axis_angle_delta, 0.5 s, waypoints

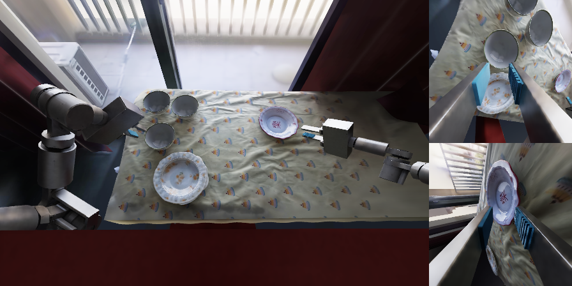R 472 -398 90, 59 59 -54, -38 -39 -84, 30. L 400 260 209, 32 -19 -93, 49 -80 33, 26. Base. Head 0 62. Camera 61 0 767, 47 -1 -89, 0 -100 1

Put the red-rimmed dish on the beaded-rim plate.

right position: 0.9 0.6 -4.7; rotation: -0.74 0.14 -0.66 0.2; gripper: 2.9
left rotation: -0.23 -0.15 -0.96 0.1; gripper: 2.6
base: 0.0 0.0 0.0
head: 0.0 -0.2
